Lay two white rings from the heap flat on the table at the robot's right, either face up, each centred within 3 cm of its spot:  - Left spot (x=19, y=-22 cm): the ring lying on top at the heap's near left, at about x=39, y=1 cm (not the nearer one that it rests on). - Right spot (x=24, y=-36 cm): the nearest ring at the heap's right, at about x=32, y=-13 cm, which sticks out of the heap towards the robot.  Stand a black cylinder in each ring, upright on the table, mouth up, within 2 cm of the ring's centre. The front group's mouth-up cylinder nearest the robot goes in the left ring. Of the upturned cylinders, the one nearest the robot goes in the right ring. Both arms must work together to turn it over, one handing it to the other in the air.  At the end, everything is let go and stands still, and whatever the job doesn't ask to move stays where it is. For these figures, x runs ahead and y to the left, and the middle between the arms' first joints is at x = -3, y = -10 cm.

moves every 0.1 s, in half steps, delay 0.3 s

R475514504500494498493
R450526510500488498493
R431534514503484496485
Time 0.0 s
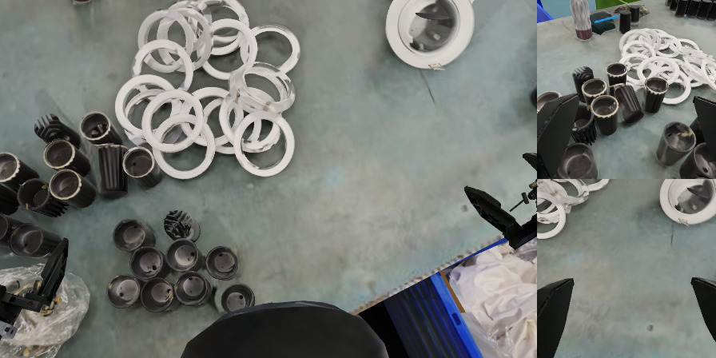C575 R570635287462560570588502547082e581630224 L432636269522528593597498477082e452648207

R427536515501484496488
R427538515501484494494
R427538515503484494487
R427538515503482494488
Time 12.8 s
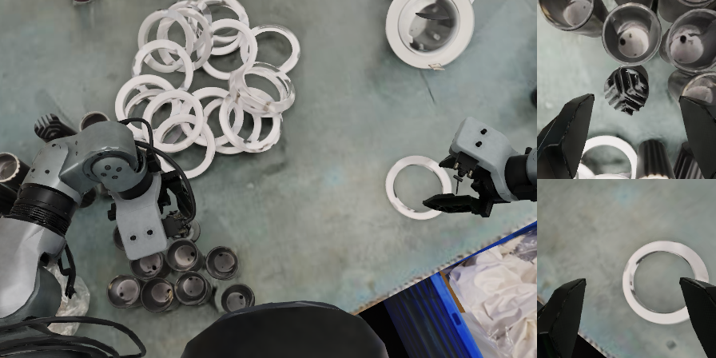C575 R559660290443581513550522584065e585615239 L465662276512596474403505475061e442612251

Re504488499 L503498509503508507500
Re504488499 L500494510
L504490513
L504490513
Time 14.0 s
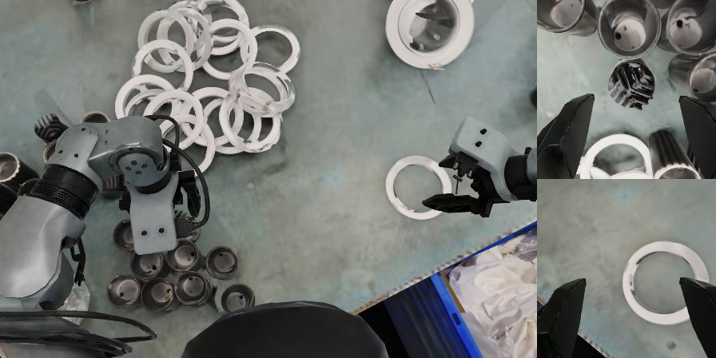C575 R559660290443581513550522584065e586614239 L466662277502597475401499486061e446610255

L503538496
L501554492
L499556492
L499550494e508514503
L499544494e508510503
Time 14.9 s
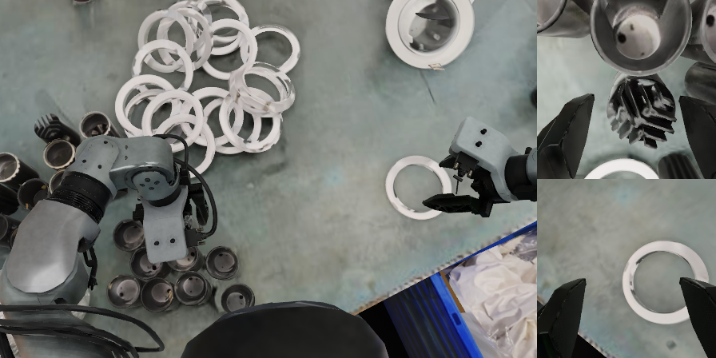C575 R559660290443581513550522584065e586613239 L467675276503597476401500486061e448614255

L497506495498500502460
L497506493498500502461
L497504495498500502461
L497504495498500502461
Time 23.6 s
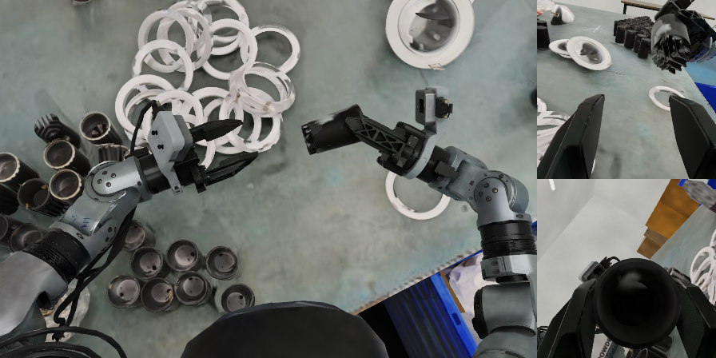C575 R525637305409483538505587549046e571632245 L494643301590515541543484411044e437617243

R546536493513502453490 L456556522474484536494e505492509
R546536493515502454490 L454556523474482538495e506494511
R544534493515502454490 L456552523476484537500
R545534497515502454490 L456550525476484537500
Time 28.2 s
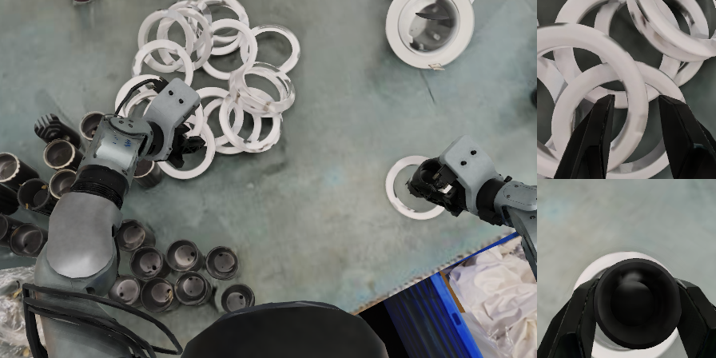C575 R561673299452572550572500570047e584623231 L472677315542584534574490433017e455617258

R495506495 L503506496498500502489
R496504497 L498504498498500500489
L499502496
R503480494498500500505 L501494496
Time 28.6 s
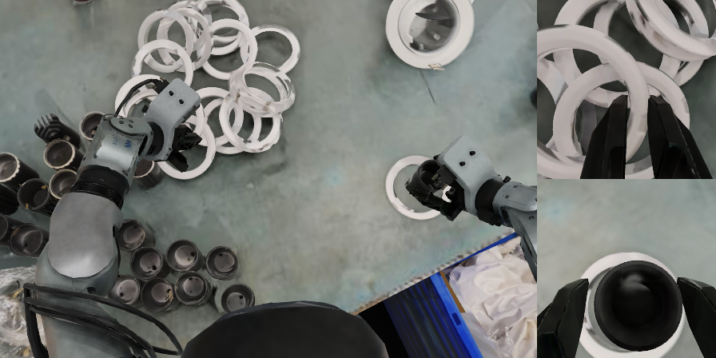C575 R560673298451572549571500570061e584623231 L473677315542584534573491432013e455617258

R509458491498500500505 L505486497
R518434487 L507476497
R522420487 L510468502
R518430491 L512468504
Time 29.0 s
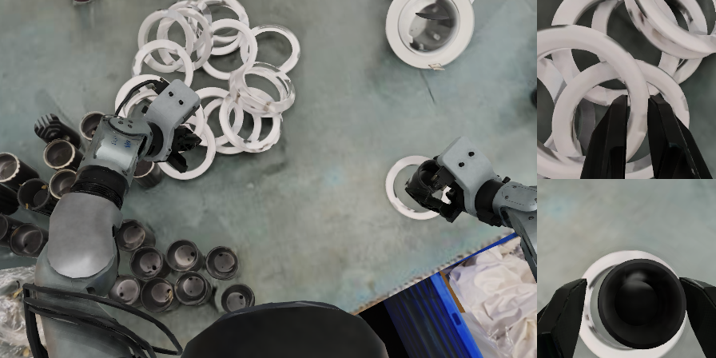C575 R561671297452573548571500571066e585621230 L472677313542584533573490432013e454617258

R519428493 L514466504
R525430494 L514462504
R530432492 L512462504
R516452499 L512472504
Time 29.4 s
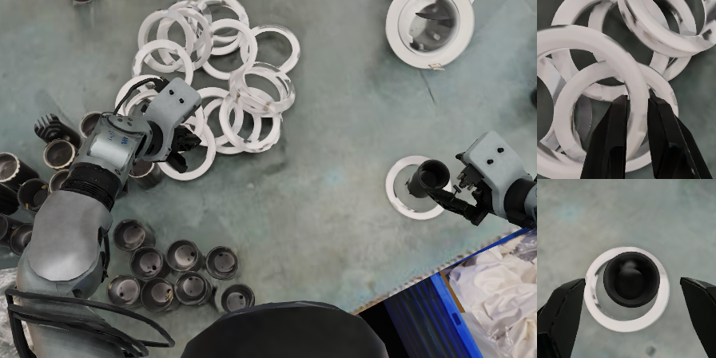C575 R565660294452573548571501571066e588613227 L473673313542585532573490432013e451613257

R514460500e502492490 L511474506
R516464499 L509474507
R523466497 L509472507
R521472497 L509474505
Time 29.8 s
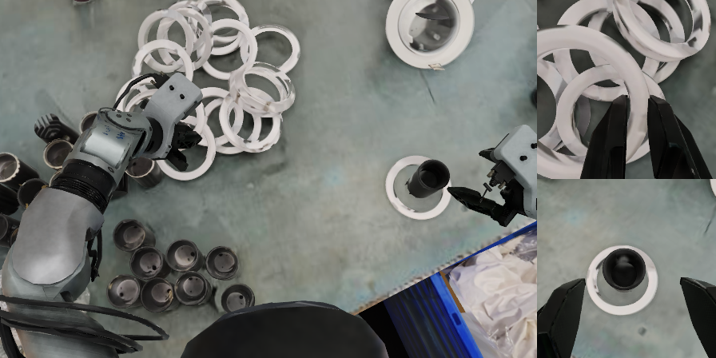C575 R568652293451573548571502571066e590608225 L474670312542585532572490432013e450611257

R518476501 L509476507
R516480499 L509478507
R516482499 L507480507
R514480500 L507480507
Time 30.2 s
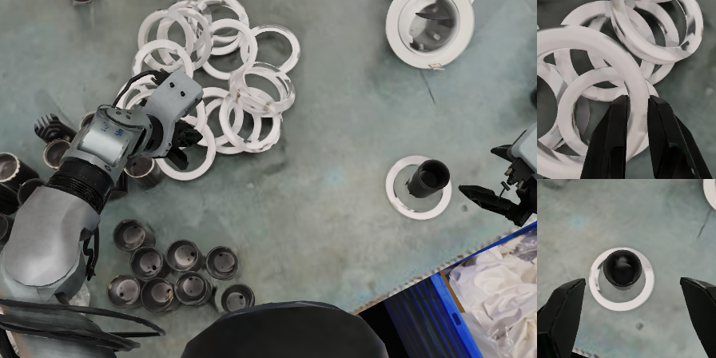C575 R570647292450572548571502571066e590607224 L475667312542585532573490432013e449609257

R514480500 L509480509
R514484500 L509480509
R510490502 L507482509
R508492501 L507484507
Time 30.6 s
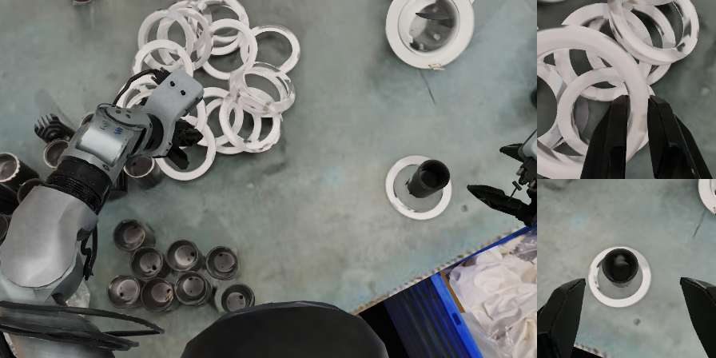C575 R572645291450572548570501571066e590606223 L475666312542585532573490432013e449609257

R508496501 L505486509
R506496501 L505486509
R506496501 L503488507
R506496503 L503492505
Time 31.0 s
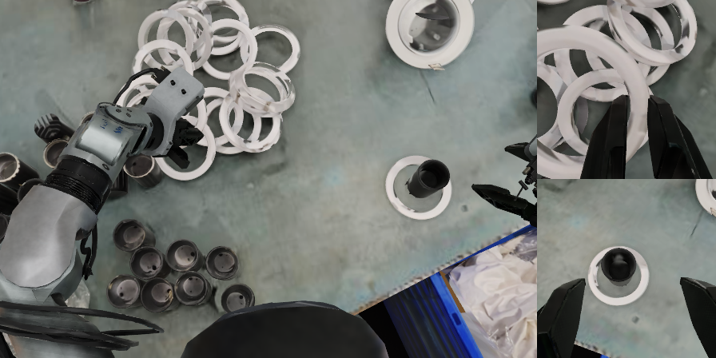C575 R573644291450572548571501571066e590606223 L475666312542585532573490432013e449608257

R506496503 L502496502
hold
hold
hold
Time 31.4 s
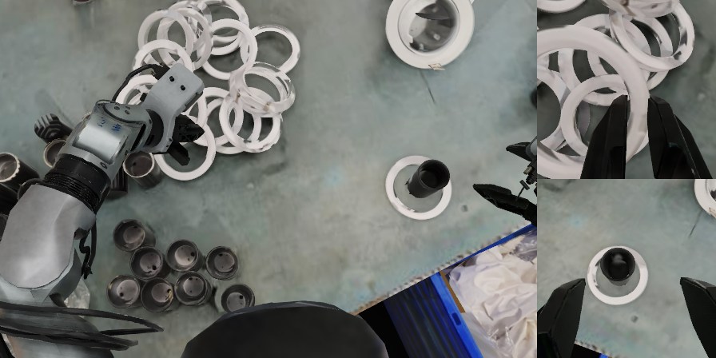C575 R573644291451572549571501570066e590606223 L475664313542584533573490432013e449608257

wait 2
L523504483501508504490
L546510465501514506490
L542510466499514504490
L546510463497514504490
L551512457499516508490
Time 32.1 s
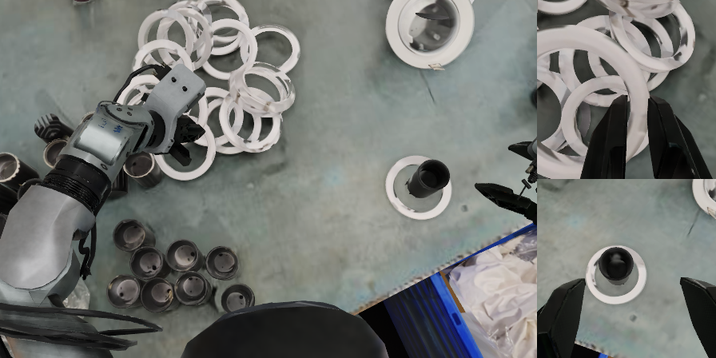C575 R573643291451572549571501570066e590605223 L478665311542585533571492430013e448608256

L565514445497522508490
L545510460499516506490
L547508461499516504490
L553508456499518506490
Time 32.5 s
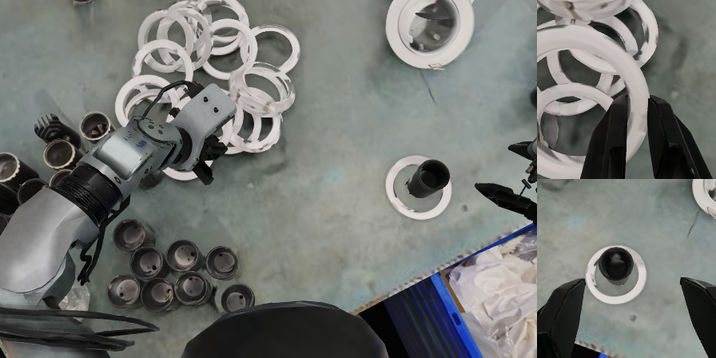C575 R573643291451572549571501570066e590605223 L487666304542586528564495423013e448607256

L565510447499522508490
L546506463499514506490
L544506462499514504490e513516506
L551508457499516506490e521520509
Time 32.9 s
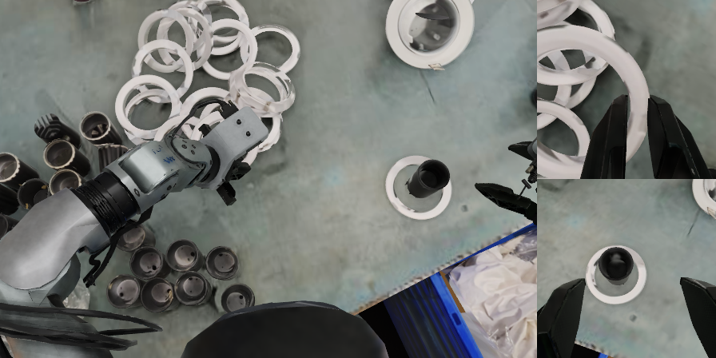C575 R573643291451572549571501570066e590605223 L496668297541588524555497417013e449608257

L565510447499522508490
L542506466501516506490
L540510462499514506490
L549510457499516506490
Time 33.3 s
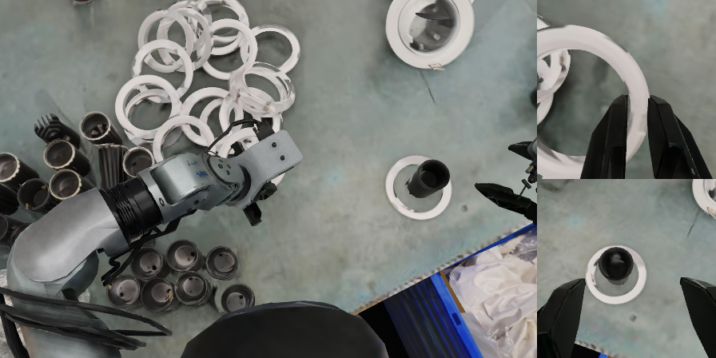C575 R573643291451572549571501570066e590605223 L506669290541589520546499411013e453610259

L563512445497522508490
L538508463499514506490
L538510465499514506490
L545514458499516506490
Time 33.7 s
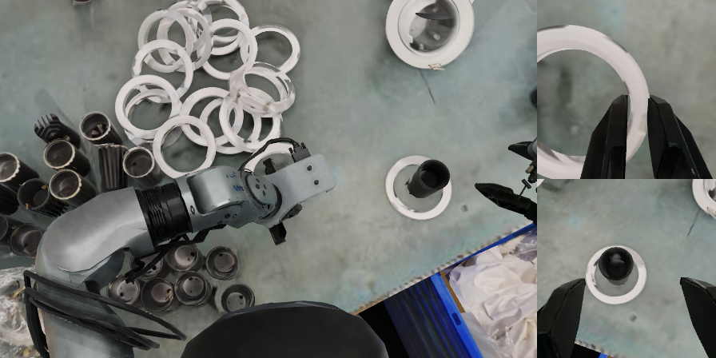C575 R573643291451572549571501570066e590605223 L515670282539591515537500407013e459612261

L561518445499520508490
L536514465499512508490
L533520469499512508490
L540526462499516508490
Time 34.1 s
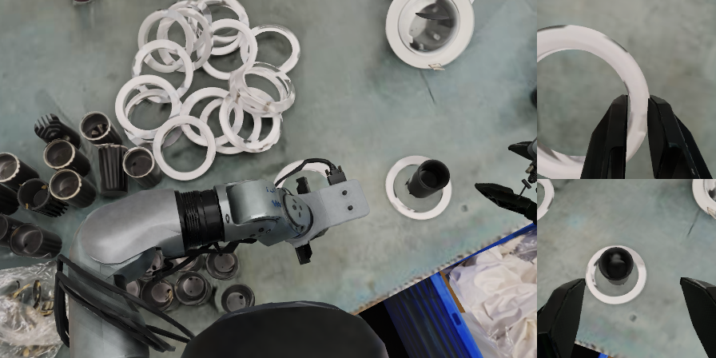C575 R573643291451572549571501570066e590605223 L524672275539592511526501404013e467613262

L545528458501518508490
L528534474501512506490e538530490
L509544491501508506490e522532489
L502546498
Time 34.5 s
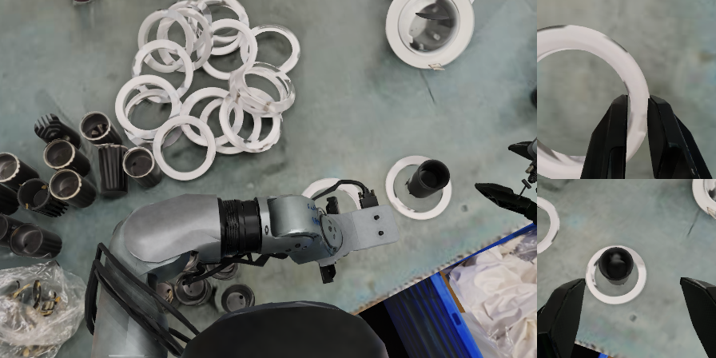C575 R573643291451572549571501570066e590605223 L533675267536593506516500401013e475616262

L502542500
L501528496500502500519
L501516496502502500519
L501506494500502500514
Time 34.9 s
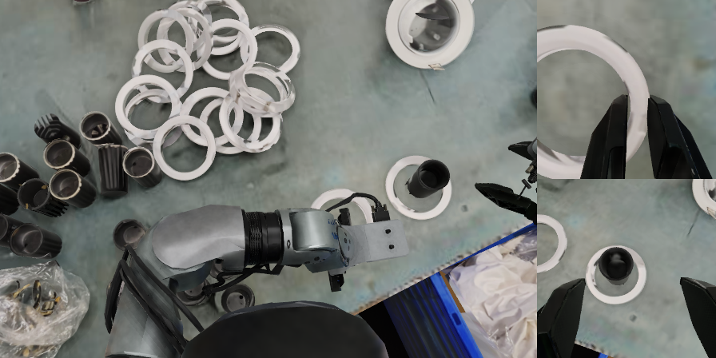C575 R573643291451572549571501570066e590605223 L534682267534594507515502401013e479619261

L499506494
L501506492
L501506492
L499504494
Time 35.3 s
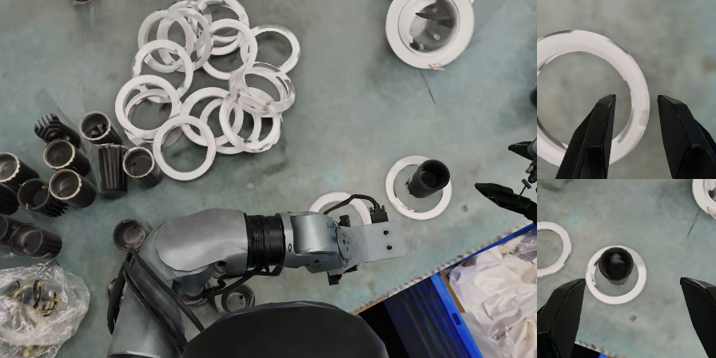C575 R573643291451572549571501570066e590605223 L534683268534594507515502401030e480620261

L499472496500504500500
L499442496
L482422487498520500510
L463422476496536499510
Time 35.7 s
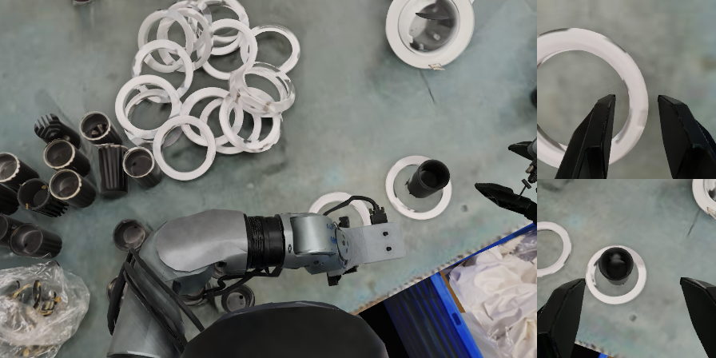C575 R573643291451572549571501570066e590605223 L534683267534594507513503401030e479619261

L447430465494546499514
L442438459496550499509
L435444460496550499513
L433448459498550500509e429460487
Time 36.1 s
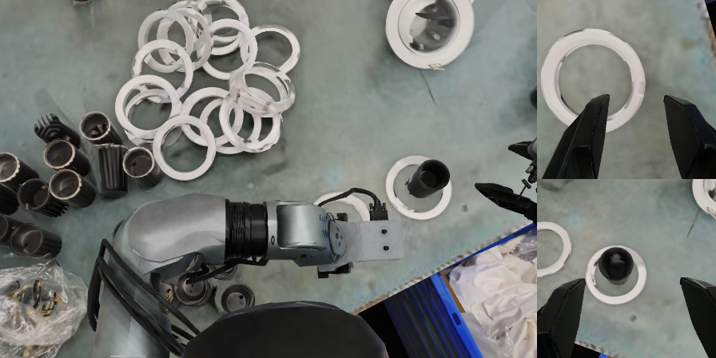C575 R573643291451572549571501570066e590605223 L527669265534594501497502400044e472610263

L431458461498548500513e428468481
L435460465500546498509
L455470475500536498505
L452478472500536500500
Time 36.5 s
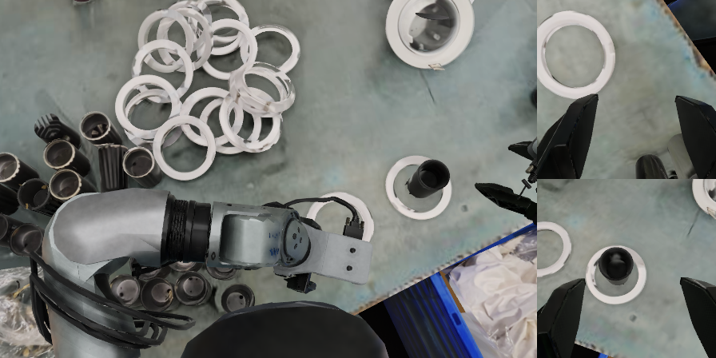C575 R573643291451572549571501570066e590605223 L514660259533594489470499405060e460601262

L442480471498538500500
L448484480500530500500
L451492474500534500500
L449498476500532500500
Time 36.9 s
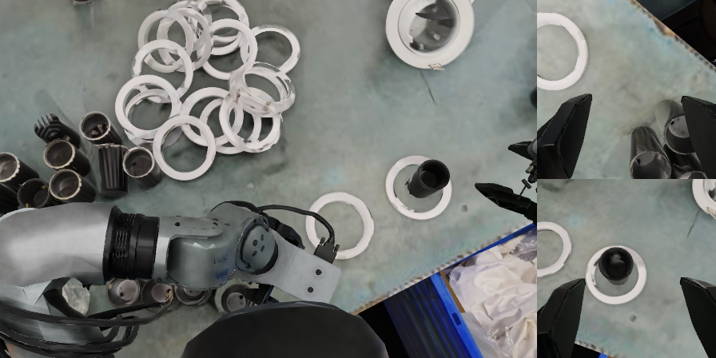C575 R573643291451572549571501570066e590605223 L504654255531594483451500413065e450597257

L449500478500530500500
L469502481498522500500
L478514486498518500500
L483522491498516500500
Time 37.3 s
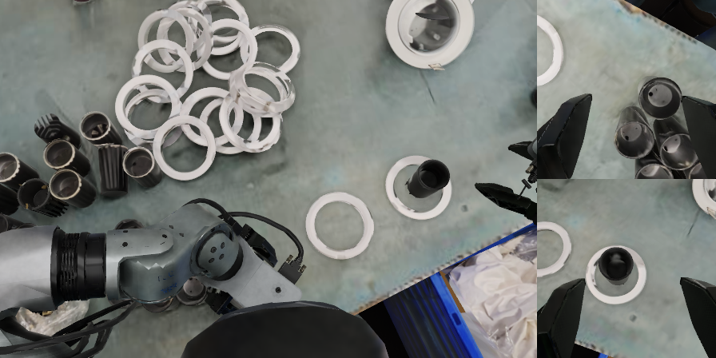C575 R573643291451572549571501570066e590605223 L495653252527594478436500423065e442595250

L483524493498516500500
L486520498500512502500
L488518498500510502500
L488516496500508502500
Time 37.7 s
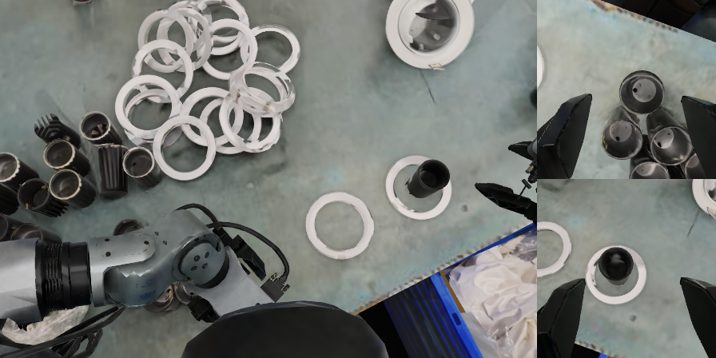C575 R573643291451572549571501570066e590605223 L492656249525593473427500431065e439597248

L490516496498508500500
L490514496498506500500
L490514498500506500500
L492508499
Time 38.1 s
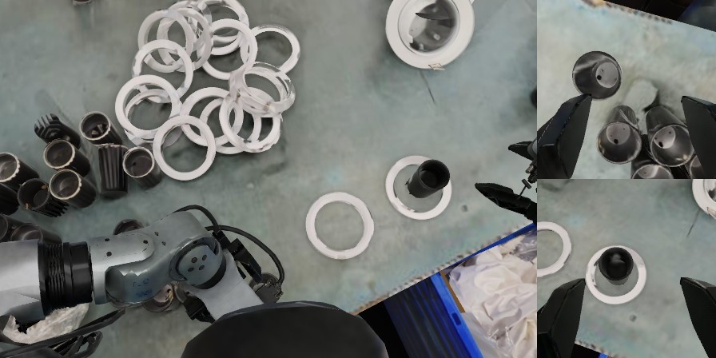C575 R573643291451572549571501570066e590605223 L490658249523593472423500436065e439598248

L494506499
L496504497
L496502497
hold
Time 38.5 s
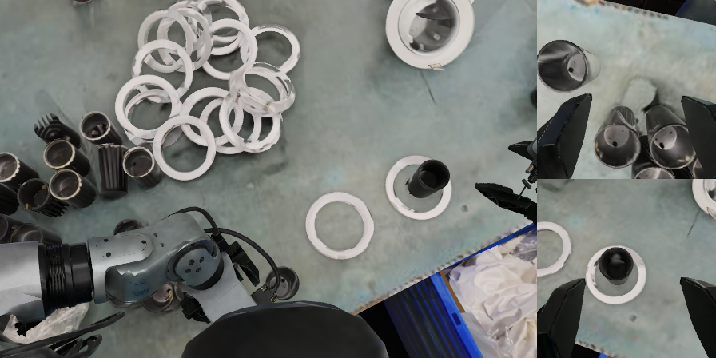C575 R573643291451572549571501570066e590605223 L489660249522593472421501439065e438599247

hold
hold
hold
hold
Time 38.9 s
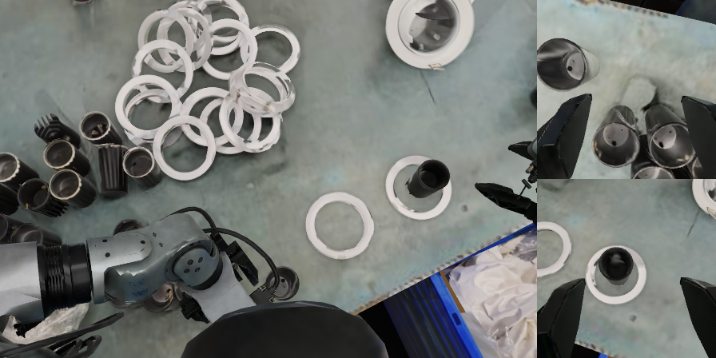C575 R573643291451572549571501570066e590605223 L489660249522593472421500438065e438598247

hold
L508476503501500496500
L515454508504500490500
L542444519501498482500
L562450520495498479500
L561460522493496481500
L551490524490490484500
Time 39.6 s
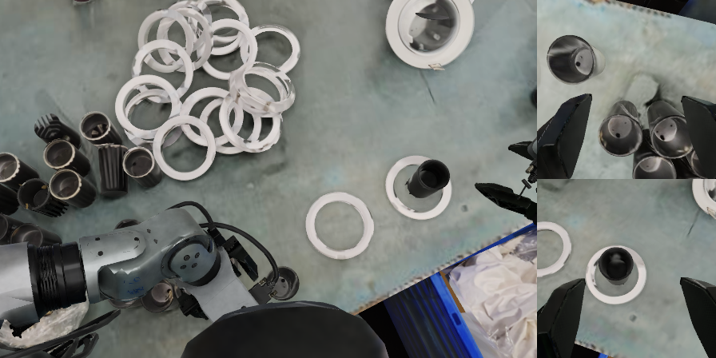C575 R573643291451572549571501570066e590605223 L491655250526593474422504437065e438597247

L543516521486488488500
L538528518486488488500
L528522516489490490500e514536514
L516520513491490495500
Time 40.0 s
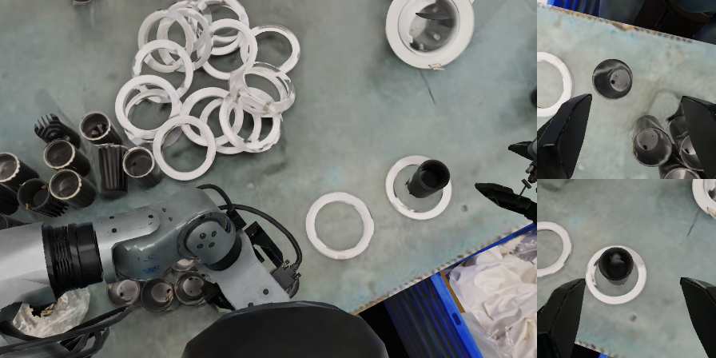C575 R573643291451572549571501570066e590605223 L500653253535588467424506435065e442599251

L513516510492492497500
L507514509494492497500
L507512507494494497500
L507510505496496497500
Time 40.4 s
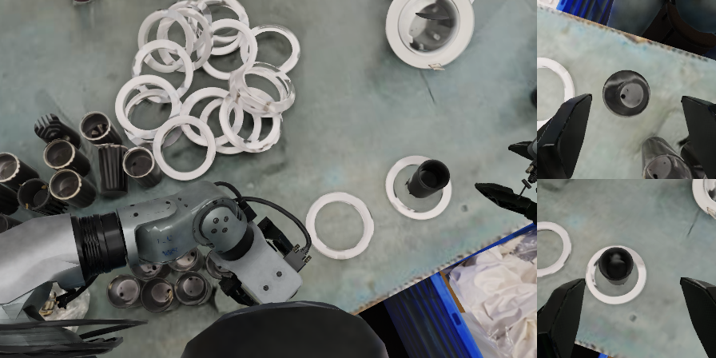C575 R573643291451572549571501570066e590605223 L503658254540584463429503429065e444604254

L505510505496496499500
L506510503496496497500
L506510503496496497500
L506504503
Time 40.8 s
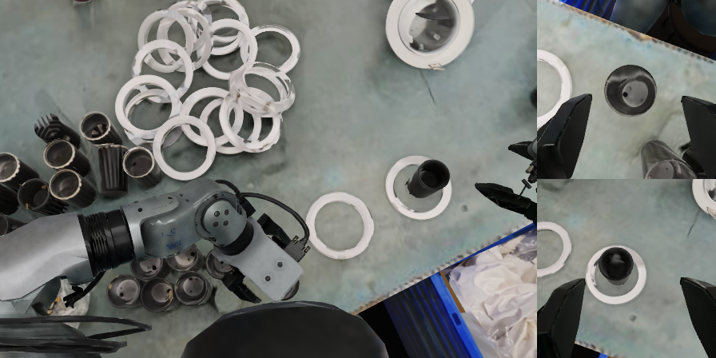C575 R573643291451572549571501570066e590605223 L503661255542582461432500427065e445607254

L506498503
L506496501
L506496501
L506496501
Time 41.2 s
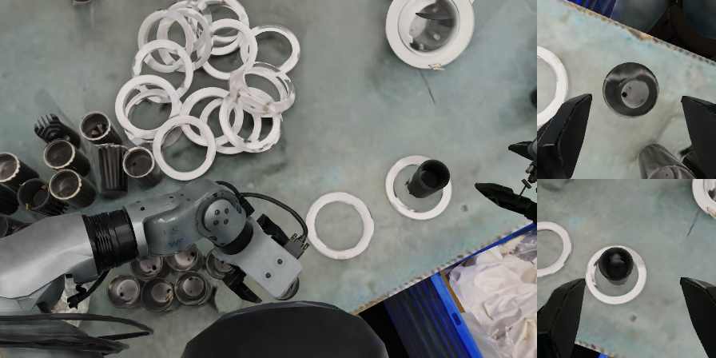C575 R573643291451572549571501570066e590605223 L504662255542581460434498425065e445608254

L504496501
L504496501
L504496501
L502496500
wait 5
L507514497
L511530492
L514542488
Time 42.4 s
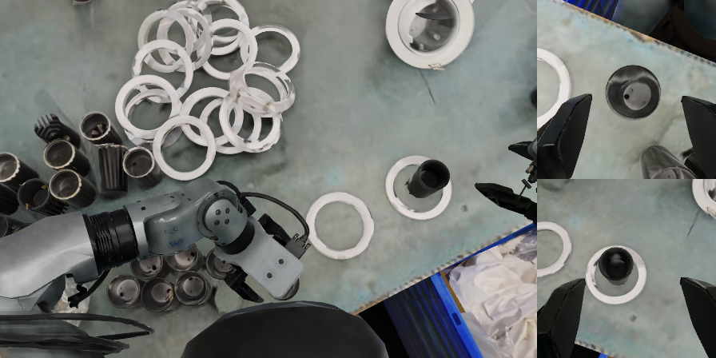C575 R573643291451572549571501570066e590605223 L504662255543581460433499426065e446609255

L510548489
L507544491
L505538493
L500526498
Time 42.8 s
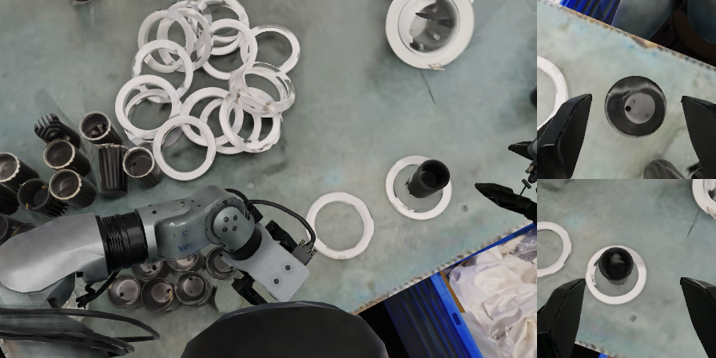C575 R573643291451572549571501570066e590605223 L507667253544580460433499426065e447611255

L498516500
L496508499500500502460
L498506498500500502460
L496506497500500502460
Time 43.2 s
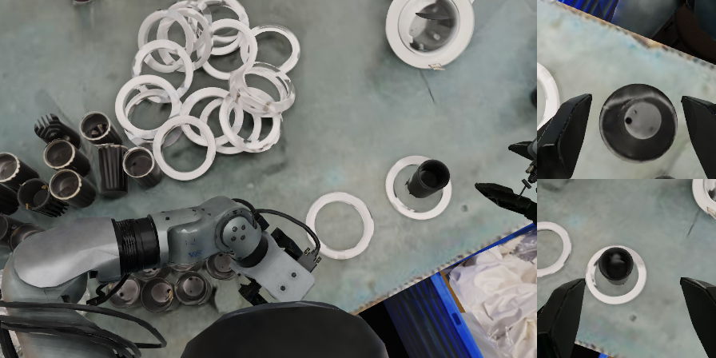C575 R573643291451572549571501570066e590605223 L508671252544581460434499425065e449614256

L496506497500500502460
L498506498500500502460
L498506498500500502460
L500490500
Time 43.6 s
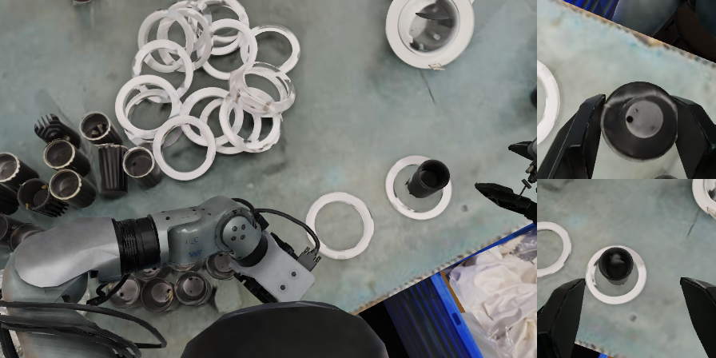C575 R573643291451572549571501570066e590605223 L508671252544581460434499425045e449614256

L500476500
L511456510
L524442516
L520458513
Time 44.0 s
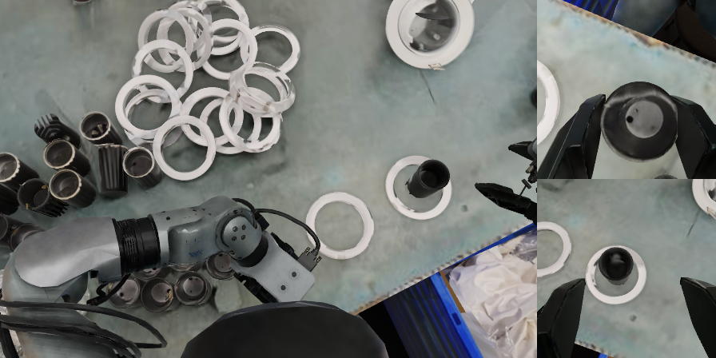C575 R573643291451572549571501570066e590605223 L508670253543582461434499425045e449613256

L511478506e502502500
L504490503e498508498
L503492505
L503494505
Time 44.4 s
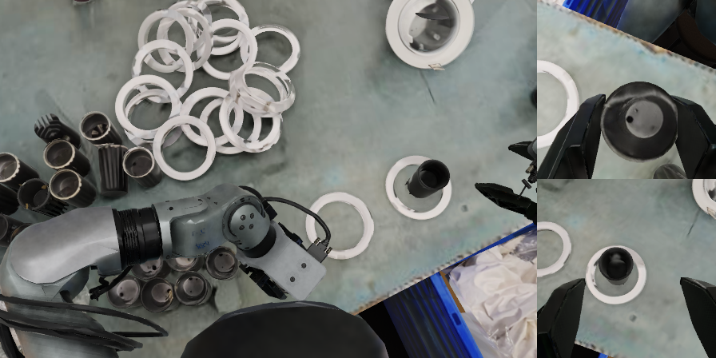C575 R573643291451572549571501570066e590605223 L510664254543581460434498425045e450610257

L502494502
L502496502
L502496502
hold
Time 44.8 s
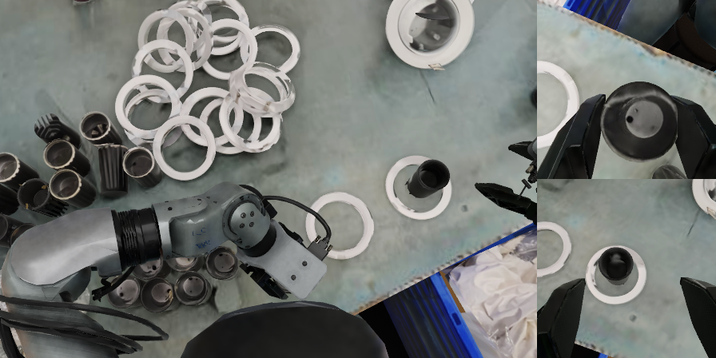C575 R573643291451572549571501570066e590605223 L511663255543581460434498425045e450611257

hold
hold
hold
L521500521500496500490
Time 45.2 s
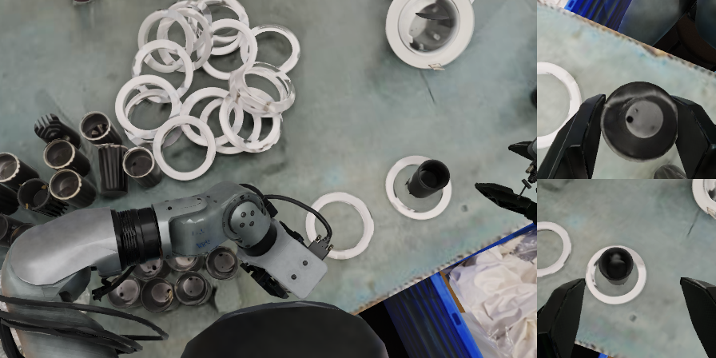C575 R573643291451572549571501570066e590605223 L511663255544581460434499425045e451611258

L542498543500490500490
L536498540500490500490
L536494544498486500490
L545492550498486500490
L558490560498484500490
L537494548500486500490
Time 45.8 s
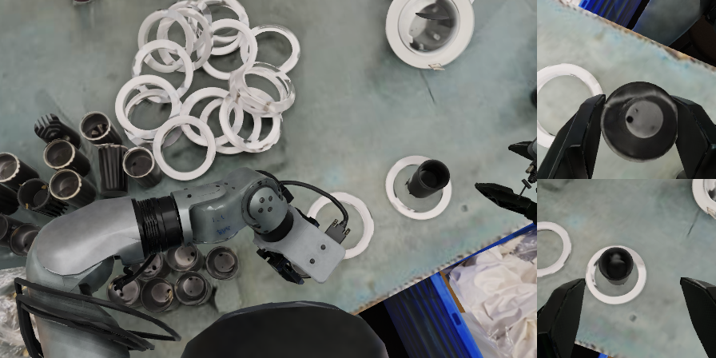C575 R573643291451572549571501570066e590605223 L517663261545581463437499422045e457612260

L535500548500486500490
L545504551498486500490
L550506554500486500490
L527520545502488500490
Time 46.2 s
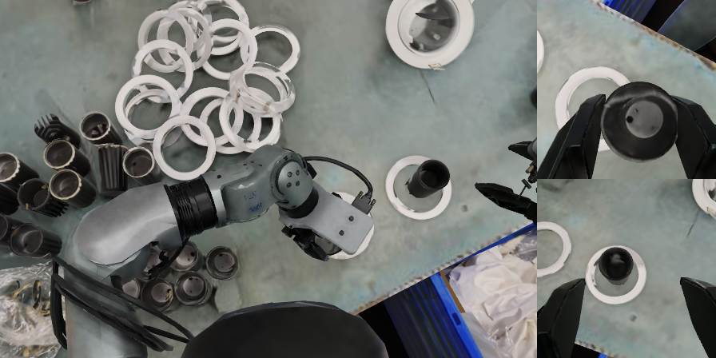C575 R573643291451572549571501570066e590605223 L525662269547581466442499419045e466613262

L509536532502490500490
L502544514
L499544508
L495528505502498502519
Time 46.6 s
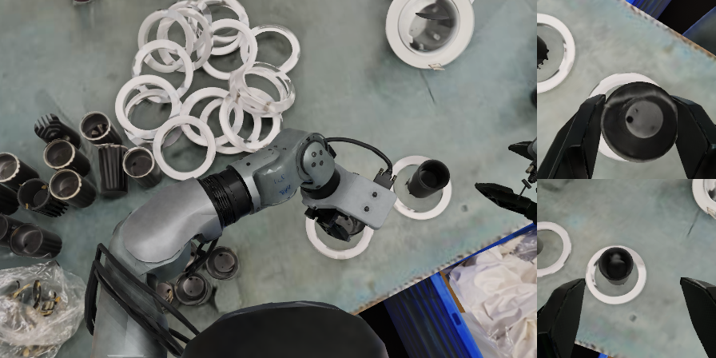C575 R573643291451572549571501570066e590605223 L533665276550581468447499415045e474616262

L497514504502500502519
L496506499500500502515
L496506499
L496506499
